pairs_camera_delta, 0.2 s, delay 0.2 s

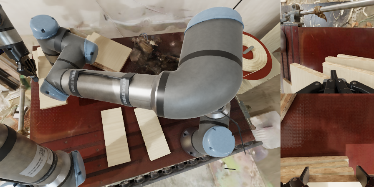R -371 -86 671, -28 38 88, 27 91 -30, 88. L -496 -67 631, 11 80 59, -29 -54 79, 0. Camera 747, 11 -34 -93

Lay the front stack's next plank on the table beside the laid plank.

R: position x=+14 y=+31 z=-16 rotation rx=+0.1 ry=-1.0 rz=+0.1 | L: position x=+24 y=+28 z=-10 rotation rx=+0.2 ry=+0.4 rz=-0.2
